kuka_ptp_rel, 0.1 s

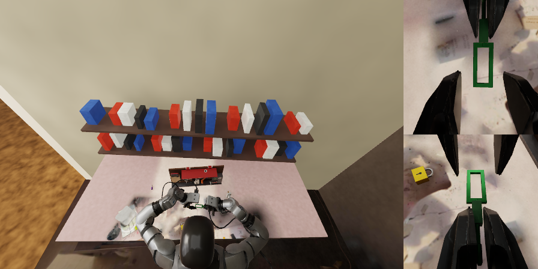R joints -47 -55 24 -32 46 55 42, 246 -22 101, 12 77 -63, 99 -12 4, 8. L joints -71 62 -44 -23 -36 52 -61, 253 32 106, -1 -64 -77, -99 10 -7, 38. Camera -69 12 1021, 70 1 -72, 4 -100 3

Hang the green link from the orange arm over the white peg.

R: GRIP(0.0)
L: PTP_REL {A1 0.15, A2 -0.28, A3 -0.10, A4 -0.19, A5 -0.01, A6 0.23, A7 0.44}
L: GRIP(37.6)
